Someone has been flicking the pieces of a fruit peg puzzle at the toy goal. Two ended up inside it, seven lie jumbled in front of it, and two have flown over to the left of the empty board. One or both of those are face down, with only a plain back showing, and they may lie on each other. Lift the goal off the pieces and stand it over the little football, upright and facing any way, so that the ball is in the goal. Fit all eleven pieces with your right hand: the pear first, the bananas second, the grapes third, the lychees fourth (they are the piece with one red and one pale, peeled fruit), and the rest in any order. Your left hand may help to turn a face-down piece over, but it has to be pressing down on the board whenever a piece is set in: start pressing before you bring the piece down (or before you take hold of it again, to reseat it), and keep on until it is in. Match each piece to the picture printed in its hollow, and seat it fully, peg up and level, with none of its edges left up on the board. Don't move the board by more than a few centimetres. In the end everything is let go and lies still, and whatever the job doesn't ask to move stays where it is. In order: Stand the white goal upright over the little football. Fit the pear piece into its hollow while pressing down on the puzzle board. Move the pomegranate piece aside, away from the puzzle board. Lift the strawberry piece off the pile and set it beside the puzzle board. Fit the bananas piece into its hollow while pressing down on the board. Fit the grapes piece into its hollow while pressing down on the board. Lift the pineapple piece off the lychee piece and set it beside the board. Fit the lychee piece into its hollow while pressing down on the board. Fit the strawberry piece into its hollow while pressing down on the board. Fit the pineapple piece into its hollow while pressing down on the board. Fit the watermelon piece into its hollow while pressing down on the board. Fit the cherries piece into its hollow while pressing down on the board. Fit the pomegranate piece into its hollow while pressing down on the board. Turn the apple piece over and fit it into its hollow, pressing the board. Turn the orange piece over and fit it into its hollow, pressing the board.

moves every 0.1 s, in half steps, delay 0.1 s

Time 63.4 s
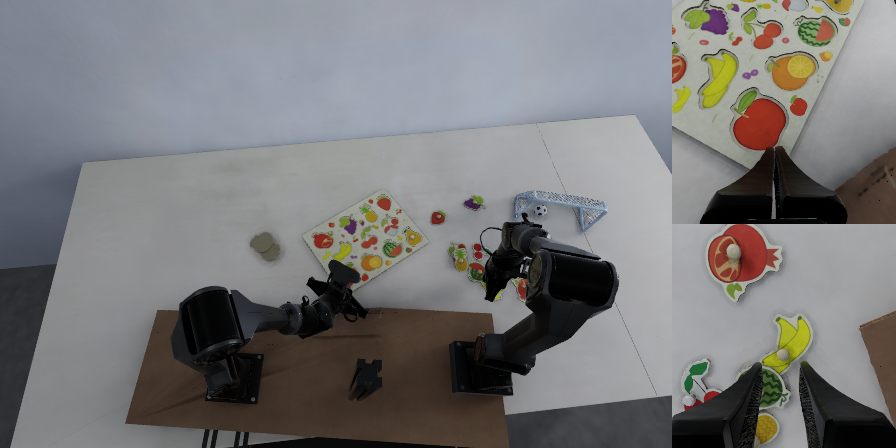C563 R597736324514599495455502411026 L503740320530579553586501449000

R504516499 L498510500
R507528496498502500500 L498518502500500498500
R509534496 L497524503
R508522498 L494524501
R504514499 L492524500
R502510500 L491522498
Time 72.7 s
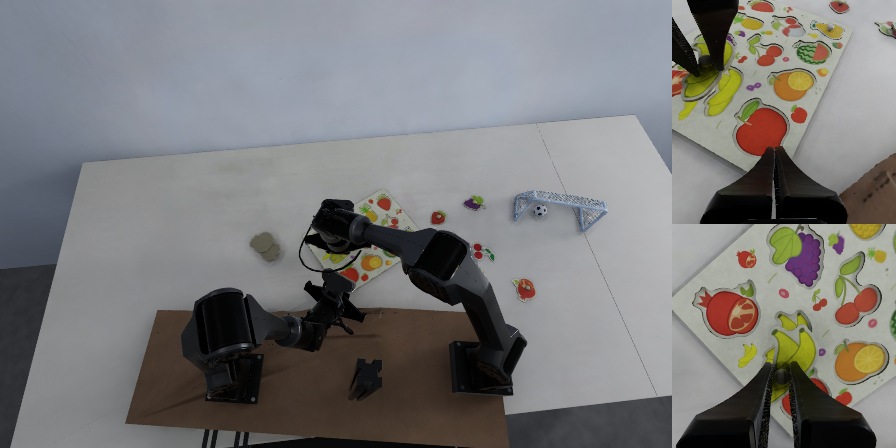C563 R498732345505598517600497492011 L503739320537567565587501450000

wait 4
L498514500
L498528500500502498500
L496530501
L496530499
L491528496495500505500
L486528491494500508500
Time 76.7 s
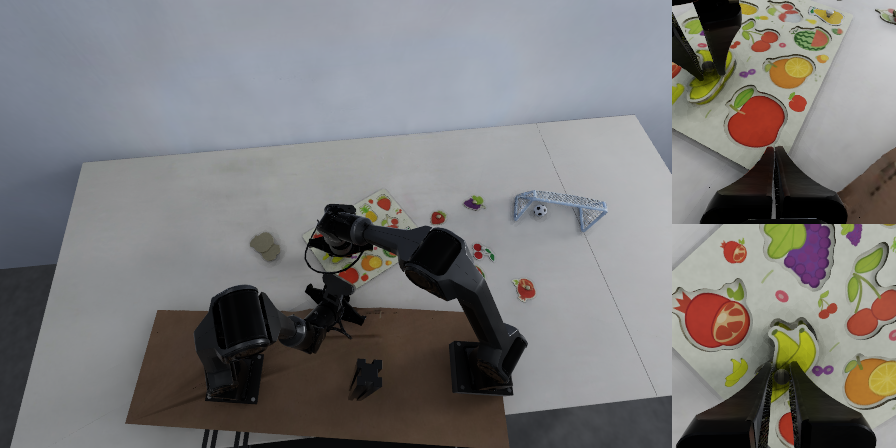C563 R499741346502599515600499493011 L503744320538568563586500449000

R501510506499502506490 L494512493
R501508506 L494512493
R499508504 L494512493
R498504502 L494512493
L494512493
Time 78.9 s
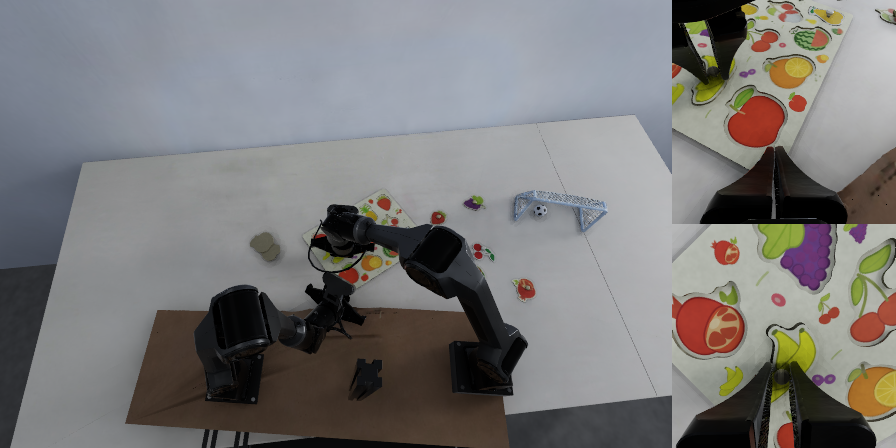C563 R500743347500599515600502492011 L503744320538568563586500449000

R498502502 L494512493
L494512493
L494512493
L494512493
L494512493
L494512493
L494512493
L494512493
L494512493
L494512493
L494512493
L494512493
L494512493
R500502500500498500516 L494512493
R500502500500498500516 L494512493
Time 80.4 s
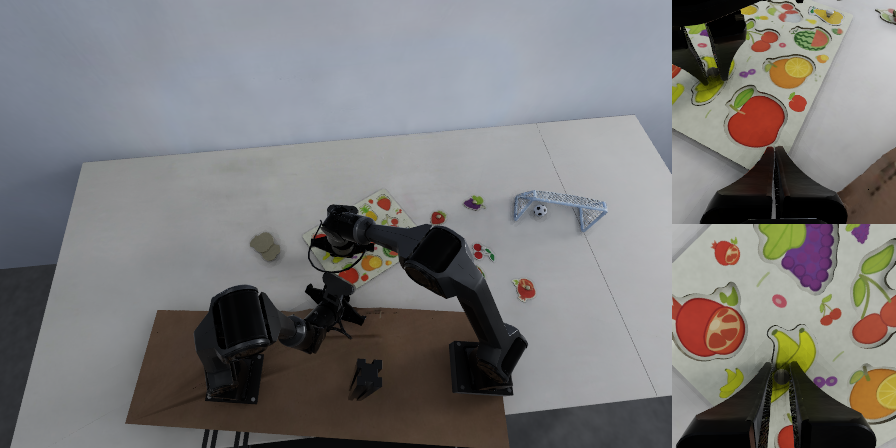C563 R500743347499599515600502492014 L503744320538568563586500449000

R500500500500500500512 L494512493
L494512493
L494512493
L494512493
L494512493
R504472499 L494512493
R506444501 L494512493
R525432511498504498500 L494512493
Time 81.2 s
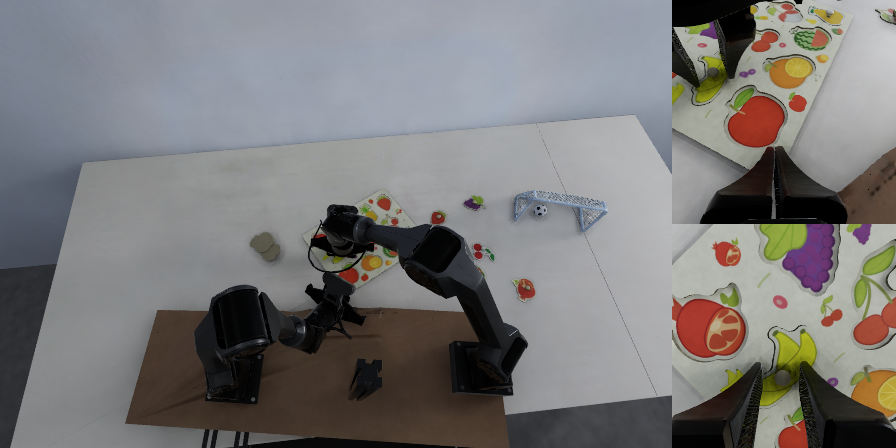C563 R500741347500599515600501492026 L503744320538568563586500449000

R541428519498506498500 L494512493
R560442528497510497500 L494512493
R568456530497512497500 L494512493
R576470528497512497500 L494512493
R579478525495512495500 L494512493
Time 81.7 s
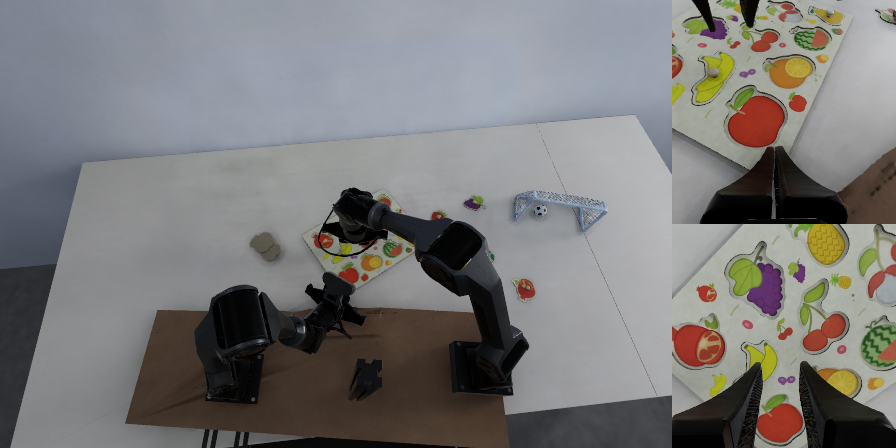C563 R511733353502599513599500485026 L503744320538568563586500449000

R579484525495512495500 L494512493
R578486526495514497500 L494512493
R578488526495514497500 L494512493
R578488526495514497500 L494512493
R578488526496514499500 L494512493
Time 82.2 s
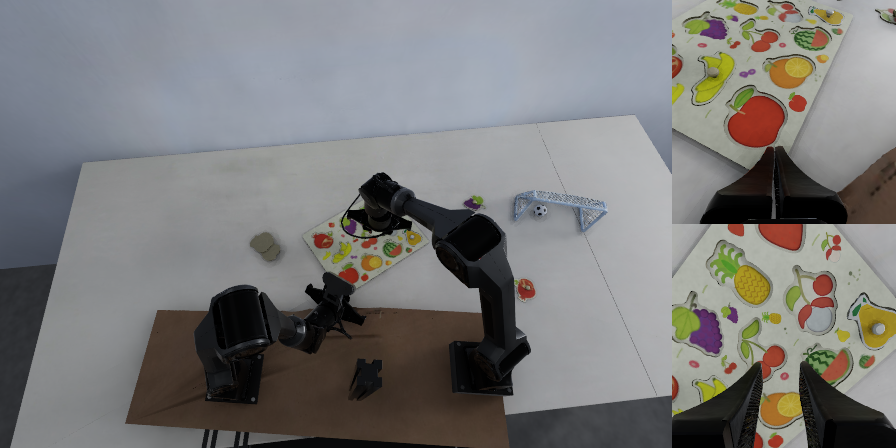C563 R529732360506599509597496474026 L503744320538568563586500449000

R577488524498514498500 L494512493
R577488524498514498500 L494512493
R578488526498516498500 L494512493
R578488526498516500500 L494512493
R576488526498516500500 L494512493
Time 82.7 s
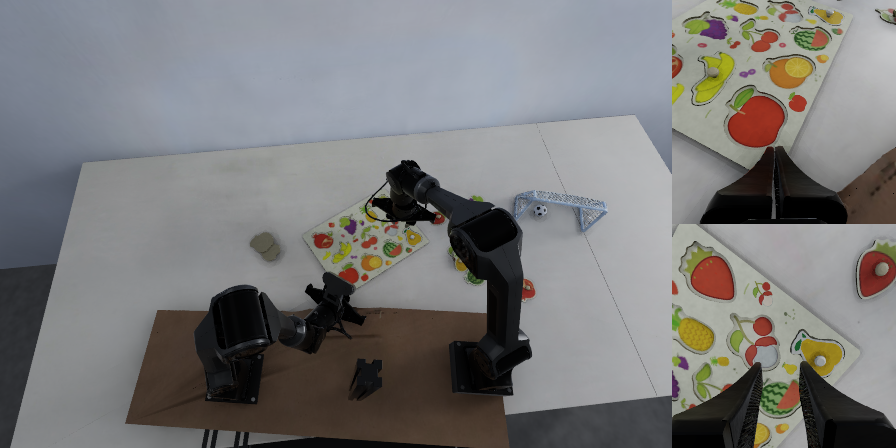C563 R544731366508599507593495464026 L503744320538568563586500449000

R576488526498514500500 L494512493
R574488528500514500500 L494512493
R573488531500514502500 L494512493
R573490533502514502500 L494512493
R573494531500514502500 L494512493
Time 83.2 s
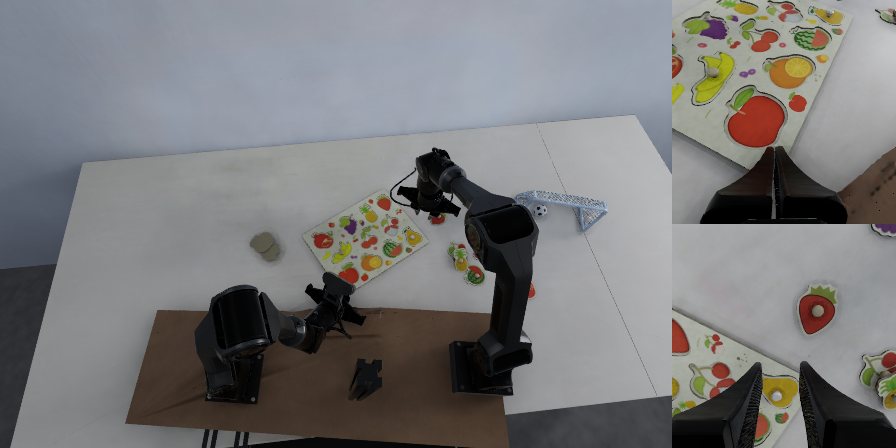C563 R560730372508599506589496454026 L503744320538568563586500449000

R573494531500514500500 L494512493
R573494533502514502500 L494512493
R573494533502514502500 L494512493
R575494532504512501500 L494512493
R573494533504512501500 L494512493
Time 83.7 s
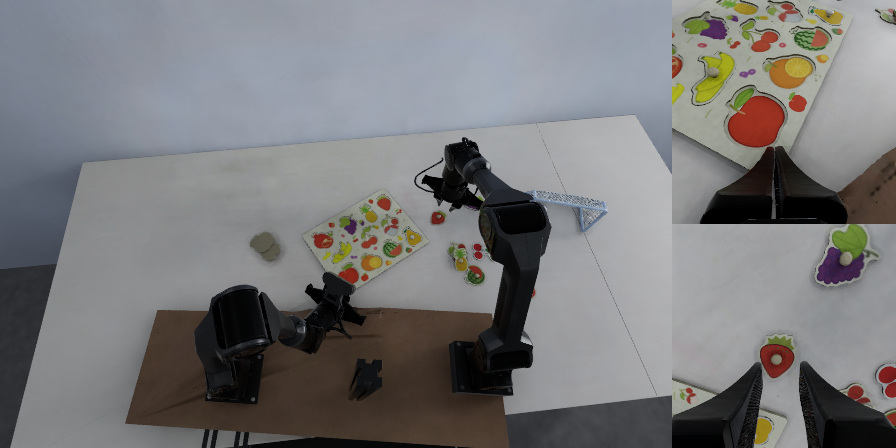C563 R576730379508599507583497445026 L503744320538568563586500449000

R573496533504512501500 L494512493
R571496533504510501500 L494512493
R548496522502506502500 L494512493
R541498517502506500500 L494512493
R537500518502506500500 L494512493
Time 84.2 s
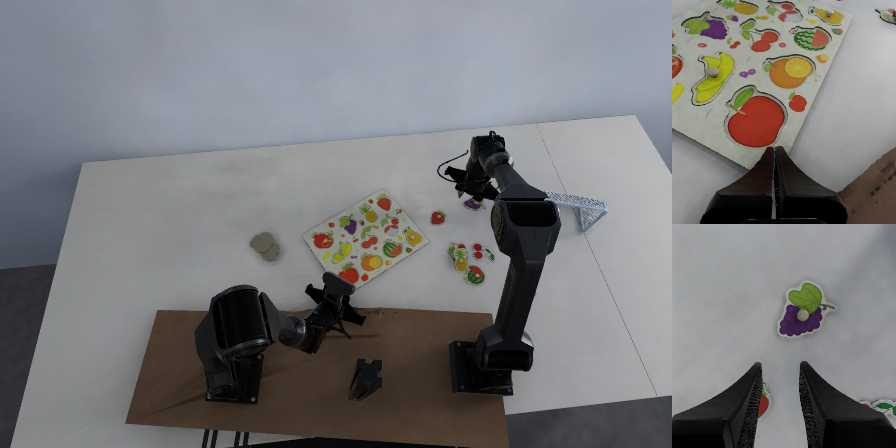C563 R590731385509599509579499438026 L503744320538568563586500449000

R537500518504506501500 L494512493
R532500515 L494512493
R521504512 L494512493
R513510511 L494512493
R508512510 L494512493
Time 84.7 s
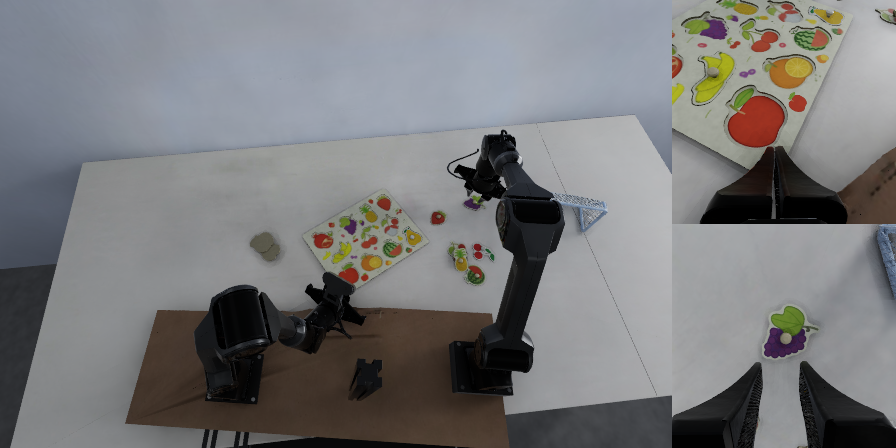C563 R596733385509599508577499436026 L503744320538568563586500449000

R507510513504500499500 L494512493
R508508517 L494512493
R508508517506502499500 L494512493
R510508516506502499500 L494512493
R509504514 L494512493
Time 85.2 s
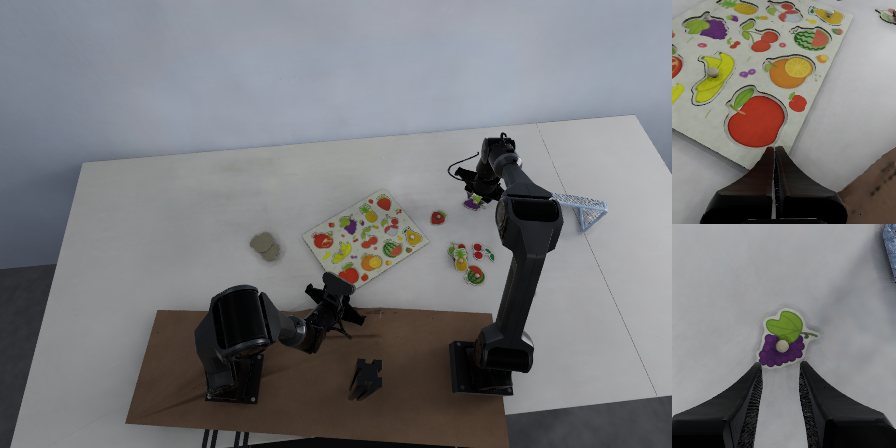C563 R597736386509599509577499436026 L503744320538568563586500449000

R507498511 L494512493
R504494509 L494512493
R502494510 L494512493
R502494510 L494512493
R502494510 L494512493
R502494508 L494512493
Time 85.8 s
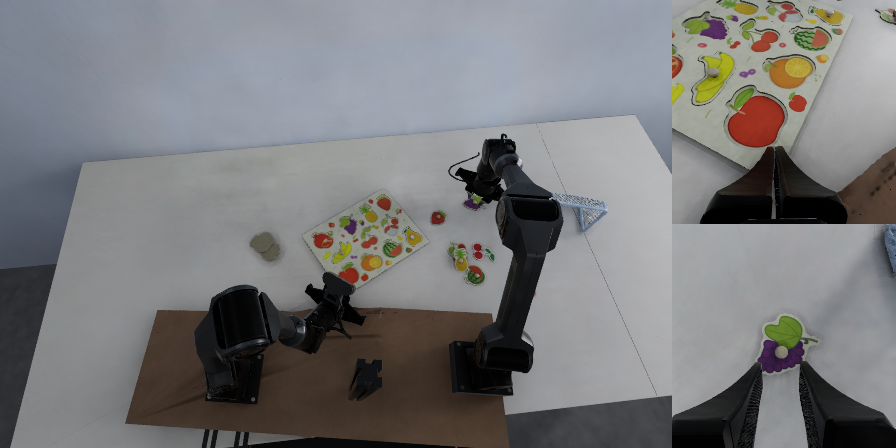C563 R597737387509599510577499436026 L503744320538568563586500449000

R501496506 L494512493
R501496504 L494512493
R500496502 L494512493
L494512493
L494512493
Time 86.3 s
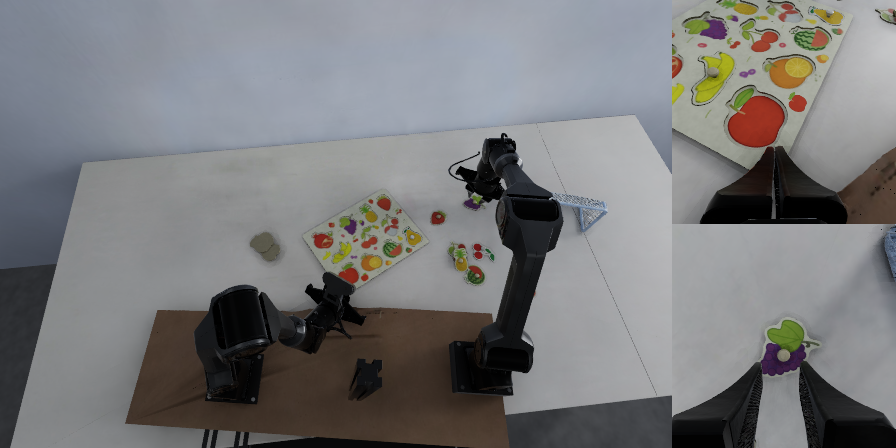C563 R598737388509599511577500436026 L503744320538568563586500449000

L494512493
L494512493
R503510503 L494512493
R505520505 L494512493
R508526506 L494512493
R507530505 L494512493
R506522501 L494512493
R504520501 L494512493
R502520500 L494512493
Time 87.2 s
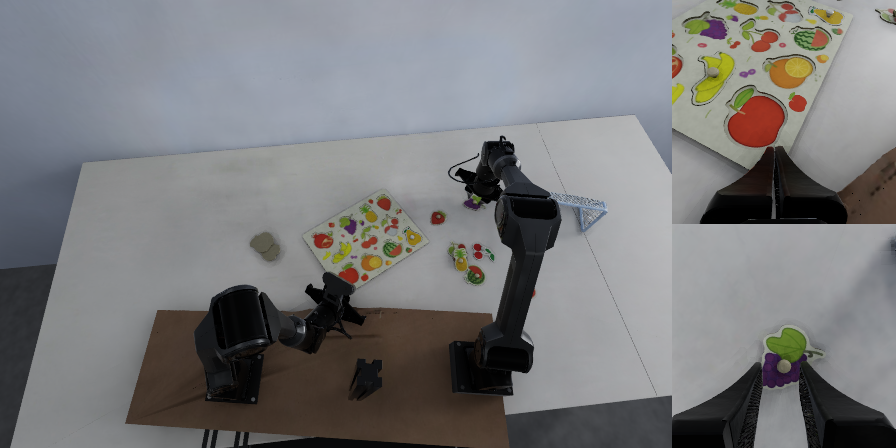C563 R598740389509599511577500436026 L503744320538568563586500449000

R502522500 L494512493
R502524498 L494512493
R501522496 L494512493
R501518496 L494512493
R501514494 L494512493
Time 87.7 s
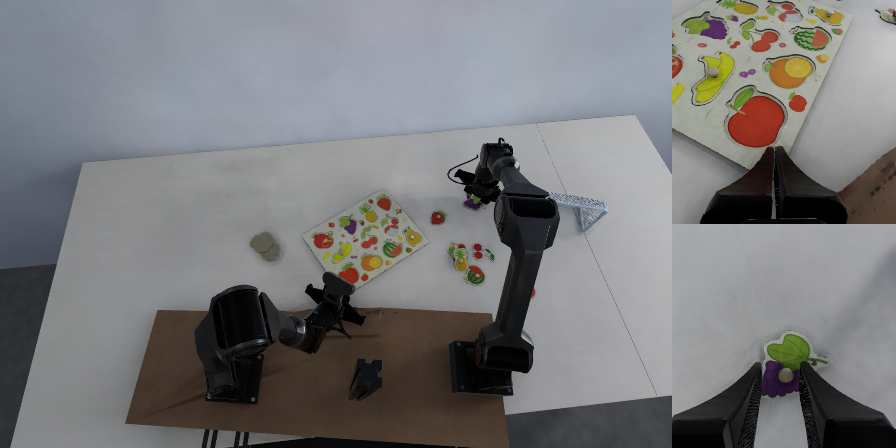C563 R599742390509599512577501436026 L503744320538568563586500449000

R500512492 L494512493
R500512492 L494512493
R500510492 L494512493
R500510492 L494512493
R501508494 L494512493
R501506496 L494512493
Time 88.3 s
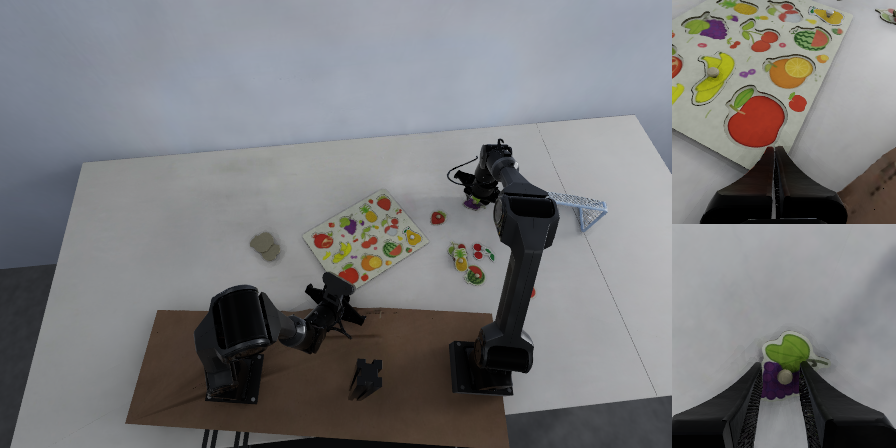C563 R599744389509599511577500436026 L503744320538568563586500449000

L494512493
L494512493
L494512493
L494512493
L494512493
R500500500500500500474 L494512493
R500500500500500500474 L494512493
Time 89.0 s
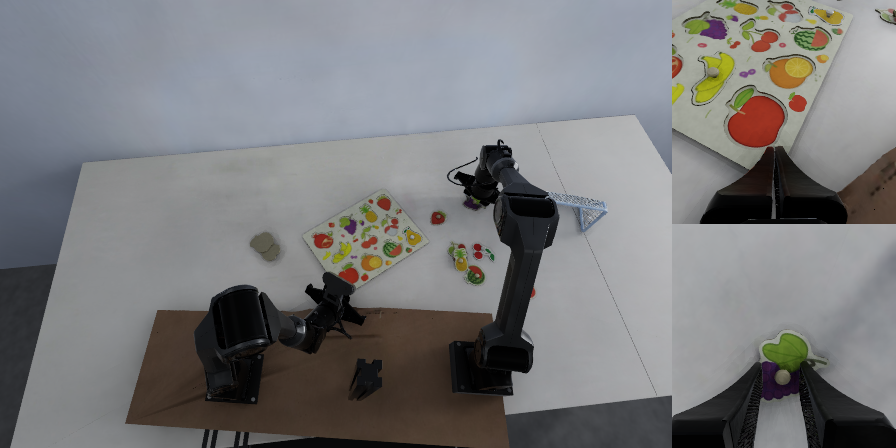C563 R599744389509599511577500436012 L503744320538568563586500449000

R500498500500500500489 L494512493
R500498500500500500491 L494512493
R500500500500500500491 L494512493
R500500500500500502491 L494512493
L492516490493500506500
L489522486491500506500
L489522486491500506500
L489520486491500506500
L489520486491500506500
L489520488491500506500
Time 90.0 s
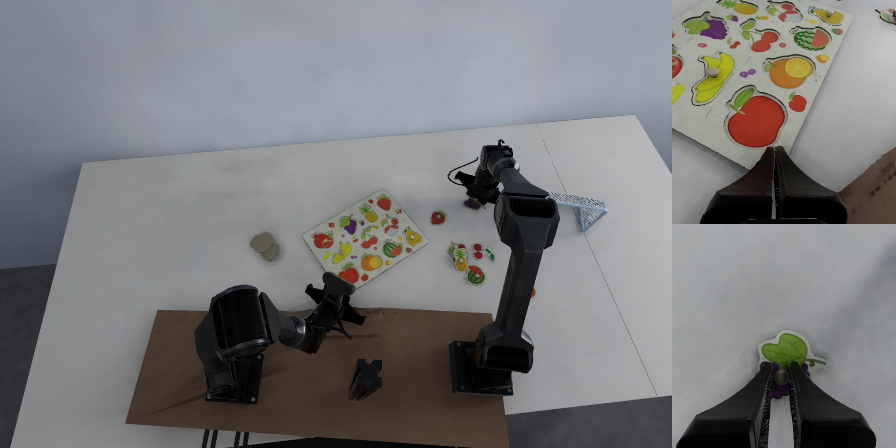C563 R599744389509599511577500436011 L503744320538568563586500449000

L489520486491500506500
L489520486491500506500
L489520486491500506500
L489520486491500506500
L489520486491500506500
L489520486491500506500
L489520486491500506500
L489522486491500506500
L489520486491500506500
L489520486491500506500
R496470499 L489520486491500506500
R493442497500498498491 L489520486491500506500
R474428492496486499491 L489520486491500506500
R453424490495474497491 L489520486491500506500
R432438489493464497491 L489520486491500506500
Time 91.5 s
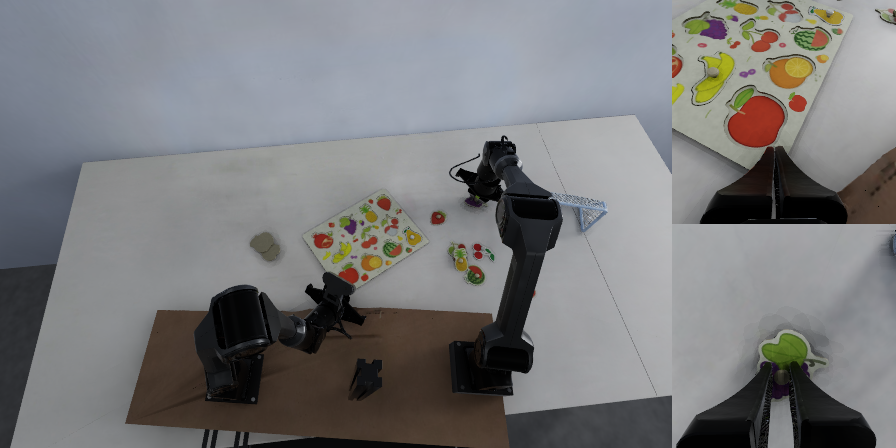C563 R597737387508599510579499439011 L503744320538568563586500449000

R417452488493458497491 L489520486491500506500
R414466483493456497491 L489520486491500506500
R413476479494454499491 L489520486491500506500
R413482477492454500491 L489520486491500506500
R413486477492452500491 L489520486491500506500
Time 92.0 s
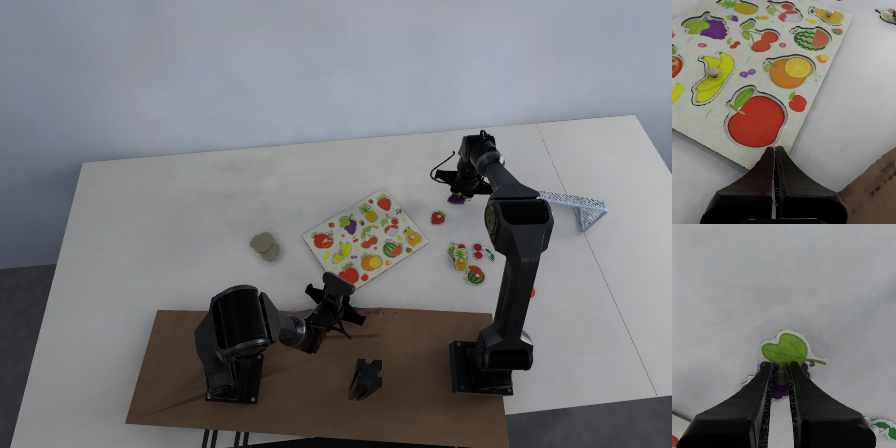C563 R580732385506599509594498466011 L503744320538568563586500449000

R412486475493452497491 L489520486491500506500
R412488475493452497491 L489520486491500506500
R415488476496452499491 L489520486491500506500
R415488476496452499491 L489520486491500506500
R415486476498452498491 L489520486491500506500
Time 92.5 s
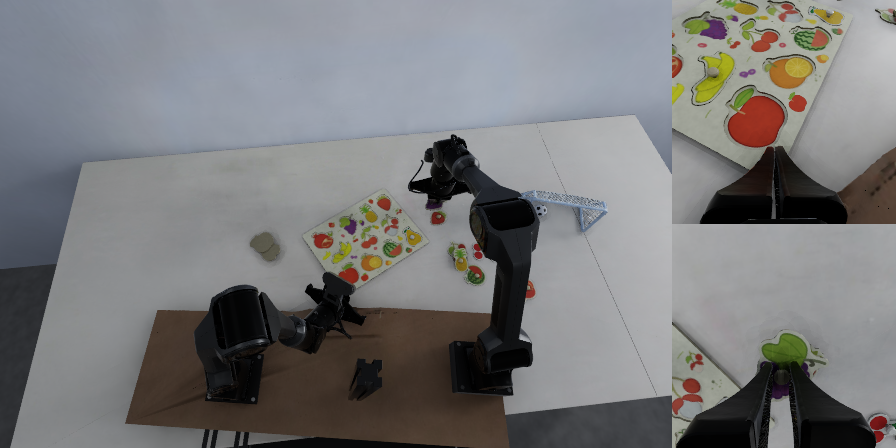C563 R562731381503600507600497499011 L503744320538568563586500449000

R415486478498452498491 L489520486491500506500
R415486476498452498491 L489520486491500506500
R413488477498452498491 L489520486491500506500
R413486477500454500491 L489520486491500506500
R413484479500454500491 L489520486491500506500
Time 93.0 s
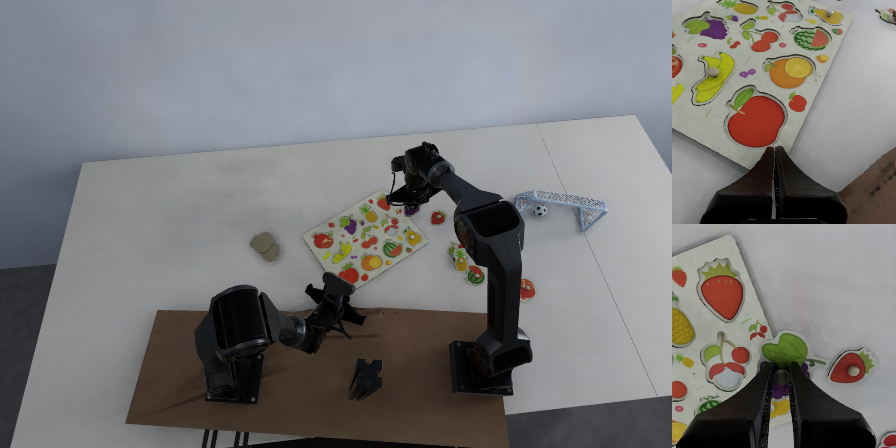C563 R545732376502600506595497532011 L503744320538568563586500449000

R412484481502454500491 L489520488491500506500
R412484483502452502491 L489520486491500506500
R412486483502454502491 L489520486491500506500
R412488483502454502491 L489520486491500506500
R412492481502454502491 L489520486491500506500
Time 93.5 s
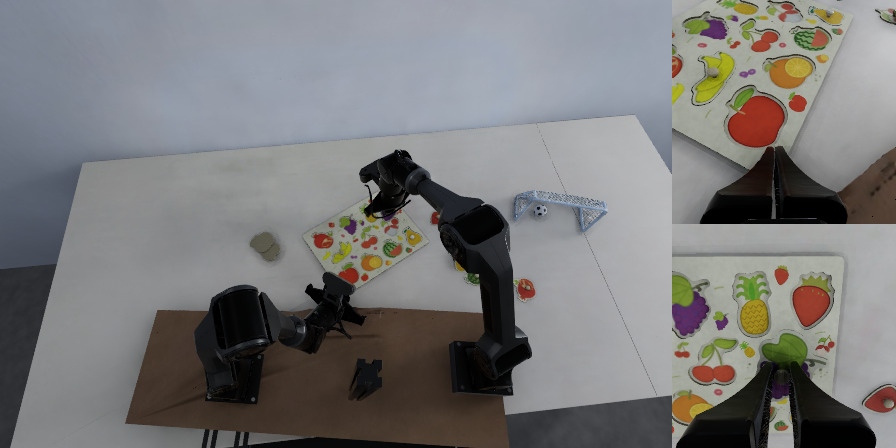C563 R528730373498600508580497560011 L503744320538568563586500449000

R412496481502454500491 L489520486491500506500
R412498481504454501491 L489520486491500506500
R412500481504454501491 L489520486491500506500
R440500487502468502491 L489520486491500506500
R446506490502472502491 L489520486491500506500
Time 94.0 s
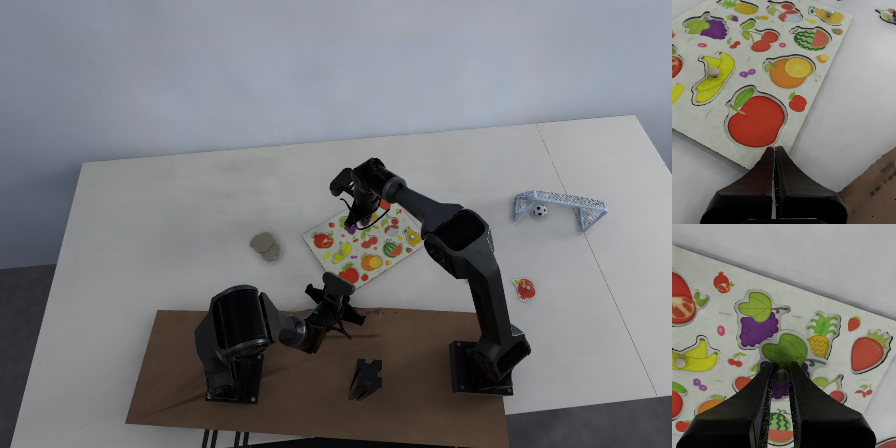C563 R511731369495600508558496581011 L503744320538568563586500449000

R449510493503474503491 L489520486491500506500
R448512495503474503491 L489520486491500506500
R457506499503480503491 L489520486491500506500
R472510502503488503491 L491520486491500506500
R485514505503494503491 L489520486491500506500
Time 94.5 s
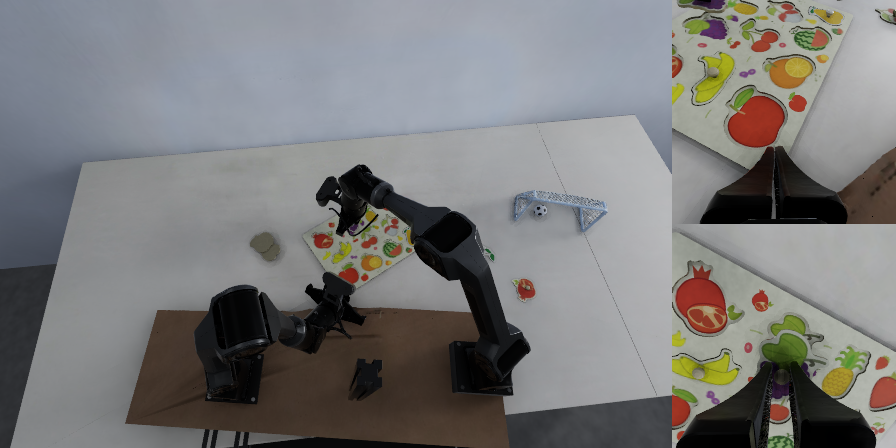C563 R505734367493599507546497589011 L503744320538568563586500449000

R490516508503496503491 L489520486491500506500
R494518508 L489520486491500506500
R497520505498498502491 L489520486491500506500
R501520504 L489520486491500506500
R501518504 L489520486491500506500
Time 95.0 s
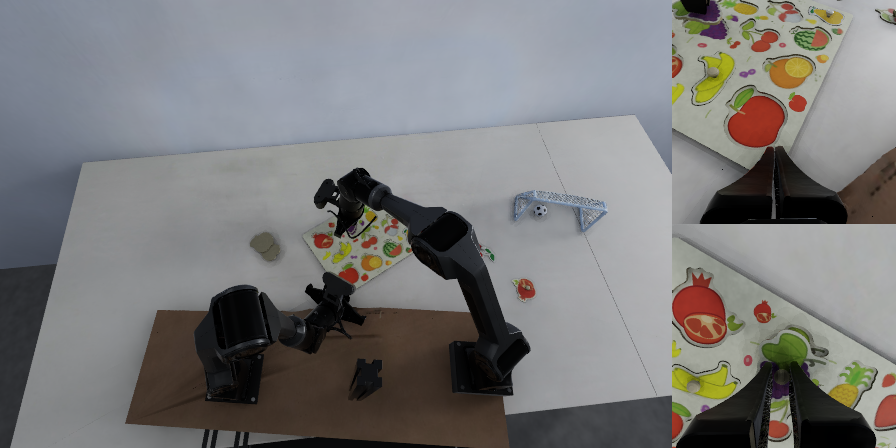C563 R504738368490599507545498589011 L503744320538568563586500449000

R501516506500498502491 L489520486491500506500
R499510504 L489520486491500506500
R499506504 L489520486491500506500
L489520486491500506500
L489520486491500506500
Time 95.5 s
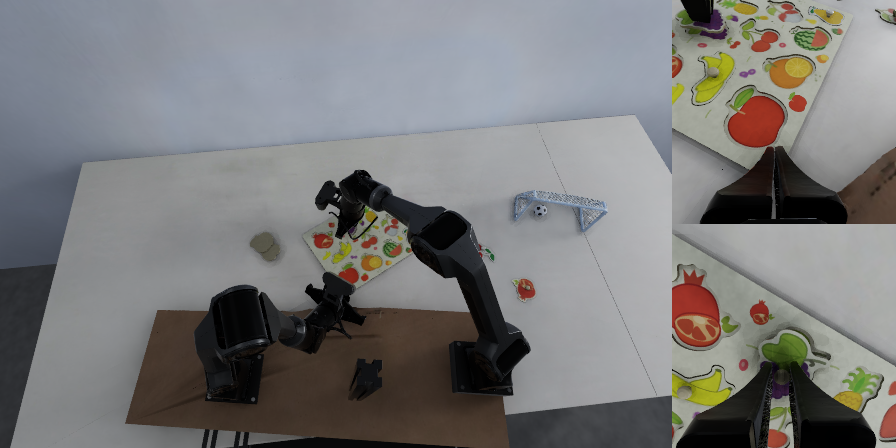C563 R504740368489599508544498590011 L503744320538568563586500449000

L489520486491500506500
L489520488491500506500
L489520486491500506500
L489520486491500506500
L489520486491500506500
L489520486491500506500
L489520486491500506500
L489520486491500506500
L489520486491500506500
R499500504 L489520486491500506500
R501502506500498502491 L489520486491500506500
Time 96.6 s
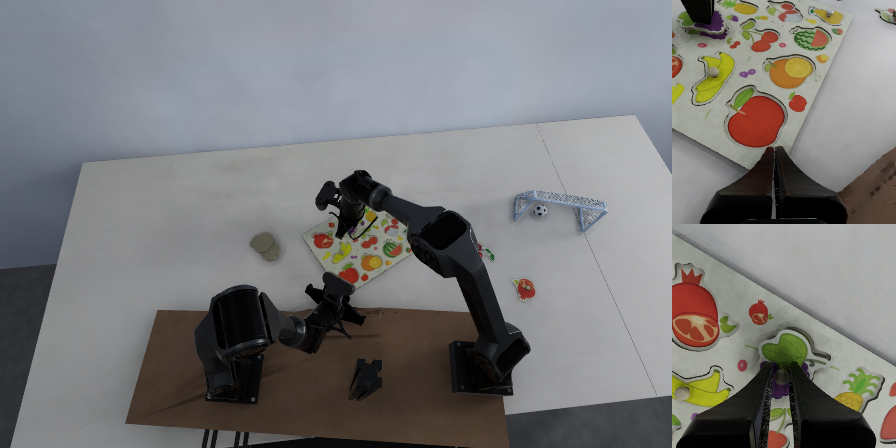C563 R504740369489599507544498590011 L503744320538568563586500449000

R503506505 L489520486491500506500
R505510505499498504491 L489520486491500506500
R503512503 L489520486491500506500
R504512499 L489520486491500506500
R503510495 L489520486491500506500
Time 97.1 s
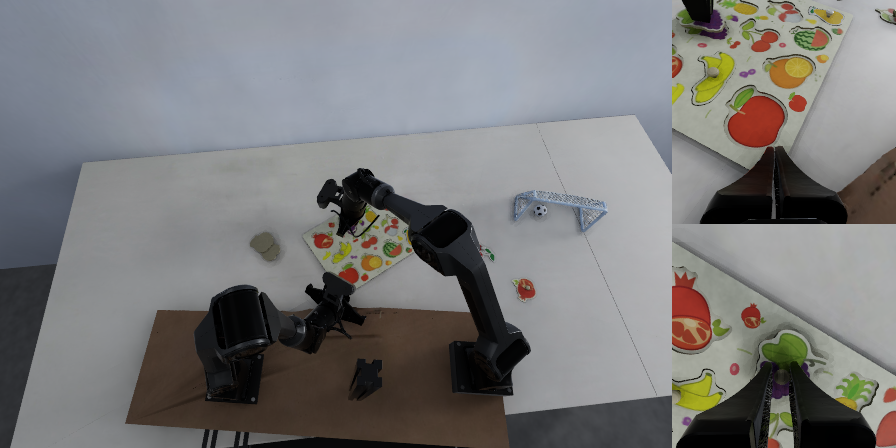C563 R504741370487599508543499590011 L503744320538568563586500449000

R503508493 L489520486491500506500
R505508493 L489520486491500506500
R505508493 L489520486491500506500
R503508493 L489520486491500506500
R503504495 L489520486491500506500
L489520486491500506500
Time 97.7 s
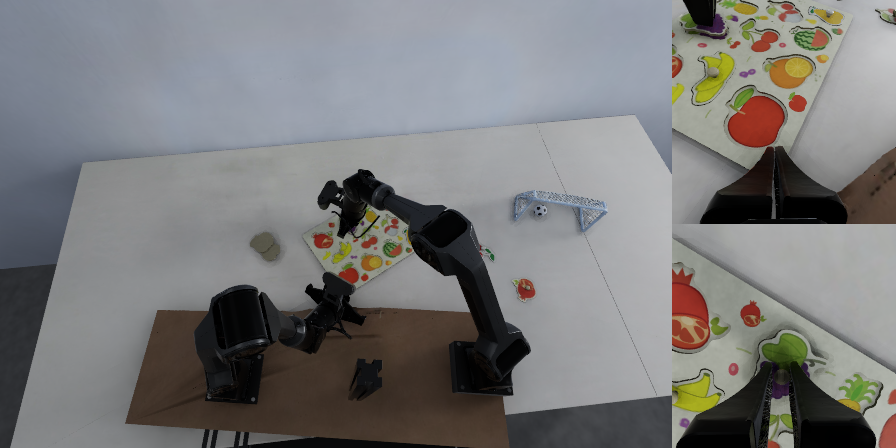C563 R504742370487599507543499590011 L503744320538568563586500449000

L489520486491500506500
L489520486491500506500
L489520486491500506500
L489520486491500506500
L489520486491500506500
L489520486491500506500
L489520486491500506500
R500500500 L489520486491500506500
R498502500 L489520486491500506500
R498504500 L489520486491500506500
R500506500 L489520486491500506500
R500508500 L489520486491500506500
R500508500 L489520486491500506500
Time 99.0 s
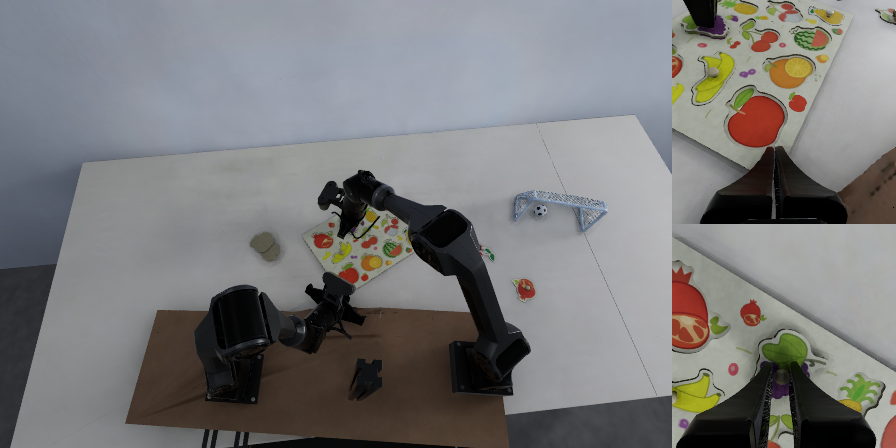C563 R504742370487599507543499590011 L503744320538568563586500449000

R500506498 L489520486491500506500
R500506498 L489520486491500506500
R500504500 L489520486491500506500
R500504500 L489520486491500506500
L489520486491500506500
L489520486491500506500
L489520486491500506500
